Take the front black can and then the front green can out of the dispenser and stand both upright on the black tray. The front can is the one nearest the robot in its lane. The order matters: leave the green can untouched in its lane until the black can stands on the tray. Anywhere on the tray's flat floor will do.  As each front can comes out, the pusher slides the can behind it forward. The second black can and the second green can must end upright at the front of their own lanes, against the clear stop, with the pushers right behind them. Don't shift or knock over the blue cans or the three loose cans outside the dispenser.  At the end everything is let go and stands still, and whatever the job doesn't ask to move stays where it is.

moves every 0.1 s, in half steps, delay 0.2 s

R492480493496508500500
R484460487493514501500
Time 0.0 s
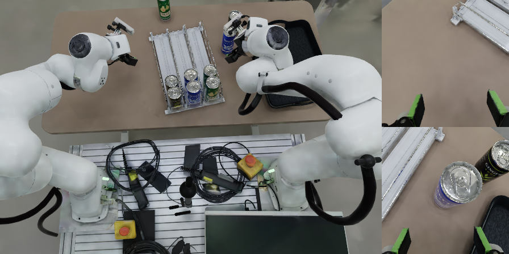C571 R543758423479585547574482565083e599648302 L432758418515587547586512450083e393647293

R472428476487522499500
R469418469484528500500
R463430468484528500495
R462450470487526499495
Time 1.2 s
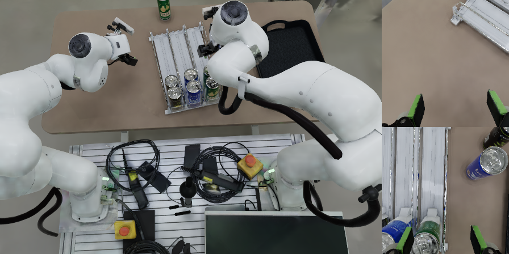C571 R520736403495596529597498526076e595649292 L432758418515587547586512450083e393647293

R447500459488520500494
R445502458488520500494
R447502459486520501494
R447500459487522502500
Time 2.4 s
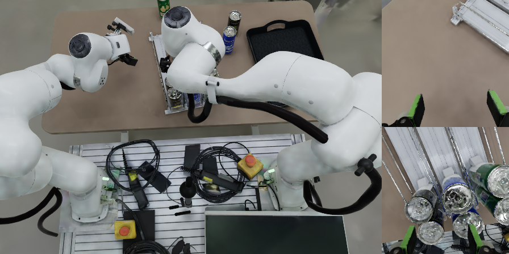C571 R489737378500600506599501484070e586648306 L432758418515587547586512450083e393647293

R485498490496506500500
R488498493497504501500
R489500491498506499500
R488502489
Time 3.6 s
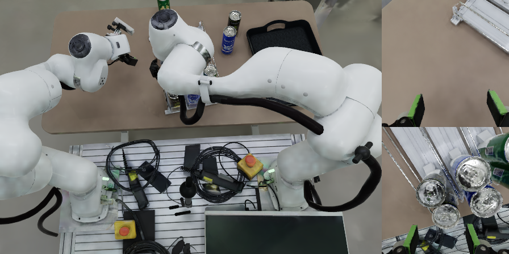C571 R482738372500600500596500474065e584649310 L432758418515587547586512450083e393647293

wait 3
R503516495
R507534492
R506546489
R502542492
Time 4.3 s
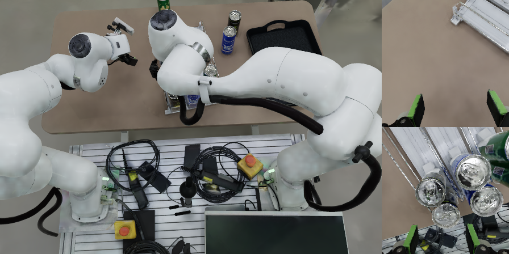C571 R483741372500600500596499474065e583649311 L432758418515587547586512450083e393647293

R500534496
R498532499
R499520502
R500516500
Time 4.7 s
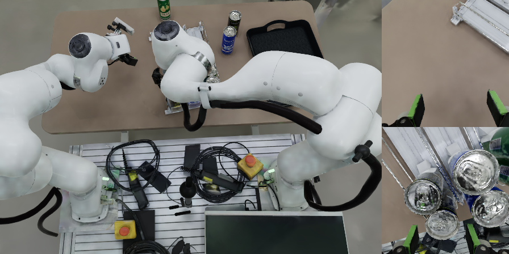C571 R483748371500600500596500474065e583649311 L432758418515587547586512450083e393647293

R500516500
R500516500
R498516499
R498512499
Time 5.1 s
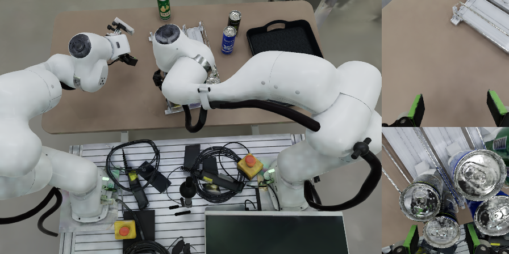C571 R483751371500600500596500474065e583649312 L432758418515587547586512450083e393647293

R500514500
R499514502
R499514502
R500510500
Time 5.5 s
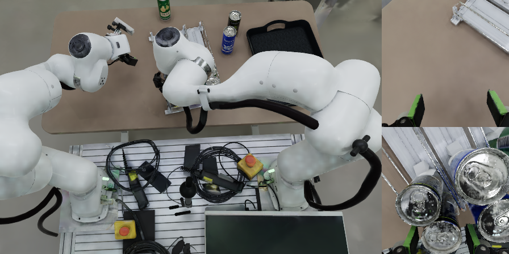C571 R483754370500600500596500474065e582650314 L432758418515587547586512450083e393647293

R500506500500498500460
R500500500500498500460
R500500500500500500460
R500500500500500500460
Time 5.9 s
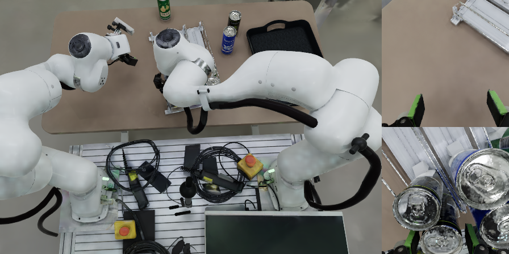C571 R483755371500600500597500474058e582650314 L432758418515587547586512450083e393647293

R500500500500500500460
R500500500500500500460
R500480500
R500458500
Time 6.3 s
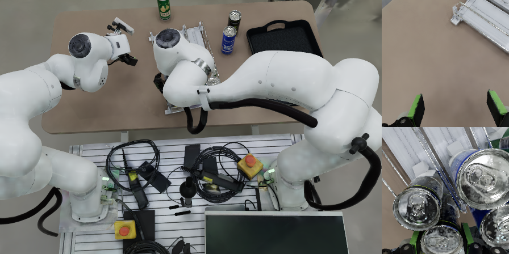C571 R483755371500600500597500474053e582650314 L432758418515587547586512450083e393647293

R498432499
R501424498
R505444482
R508460468
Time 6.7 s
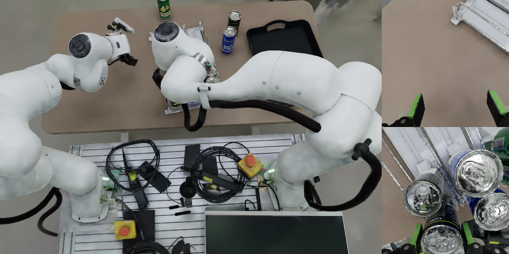C571 R483744370500600500597500474053e584649310 L432758418515587547586512450083e393647293

R510476453
R512480449
R512476457
R511466463
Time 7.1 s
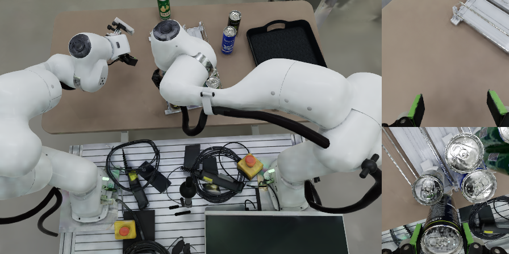C571 R485738362500600499597499474053e586649302 L432758418515587547586512450083e393647293

R507432479
R503406490
R502410496
R502434496
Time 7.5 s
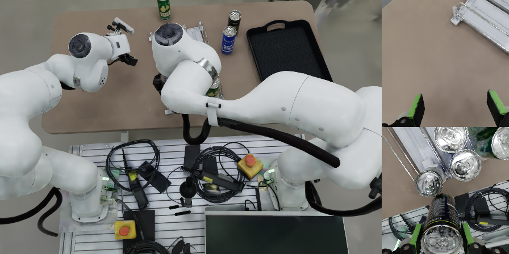C571 R486729357500600500597500474053e589649296 L432758418515587547586512450083e393647293

R501474498
R500490500
hold
hold
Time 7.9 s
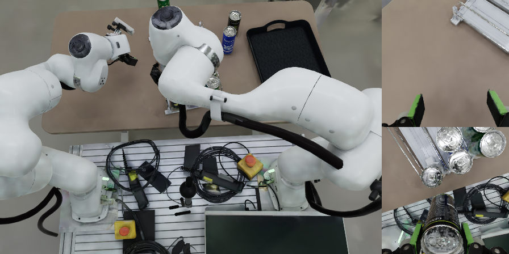C571 R486718356500600499597500474053e590649295 L432758418515587547586512450083e393647293

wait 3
R519500511500498500490
R538500523500496500490
R555500533500494500490
R557500534500492500490
R560500533500492500490
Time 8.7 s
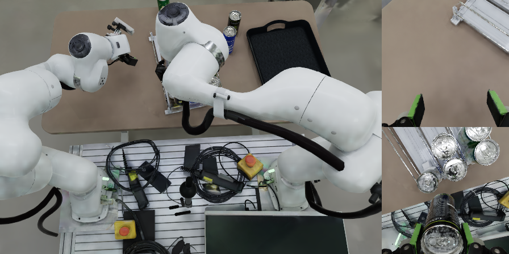C571 R493718361500600500597500477053e592649292 L432758418515587547586512450083e393647293

R560502536500492500490
R560502536500494500490
R559502535500494500490
R560500536500492500490
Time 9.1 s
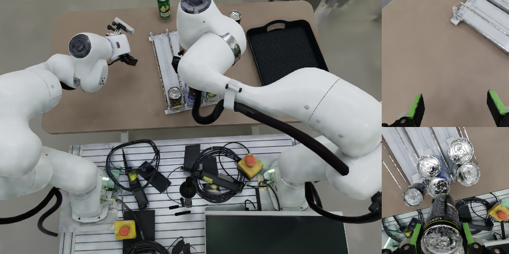C571 R504718368500600500598500482053e594649289 L432758418515587547586512450083e393647293

R560500536500492500490
R562500536500492500490
R560500536500492500490
R560502536500492500490
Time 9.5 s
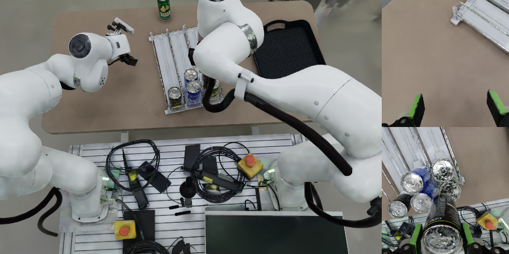C571 R517718377500600500599500488053e597650287 L432758418515587547586512450083e393647293

R560502536500492500490
R560504536500494500490
R560506536500494500490
R559512535501492498490
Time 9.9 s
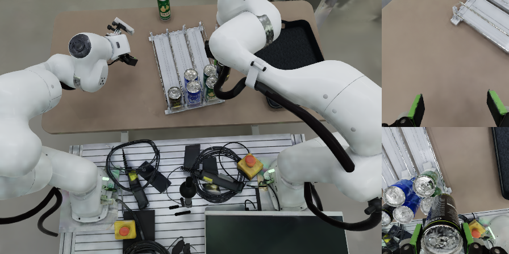C571 R530718384499600500600501493053e599650286 L432758418515587547586512450083e393647293

R558514536501492498490
R558516536500492500490
R558518536500492500490
R558524536500492500490
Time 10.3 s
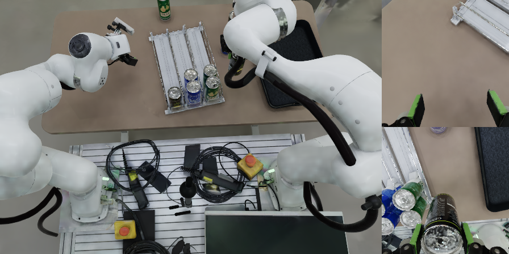C571 R541720391500600500600500498053e600650286 L432758418515587547586512450083e393647293

R553526536500492500490
R553526536500494500490
R555526537501494498490
R554528534501492498490
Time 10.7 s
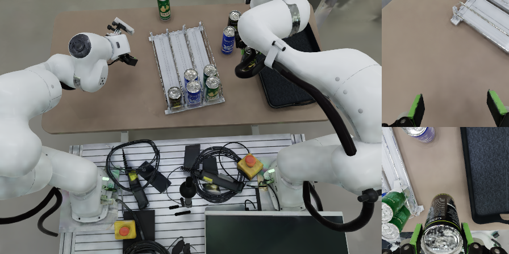C571 R554725399499600500600501504053e600649289 L432758418515587547586512450083e393647293

R554526534500492500490
R556526535500492500490
R555526537500492500490
R553528536500492500490
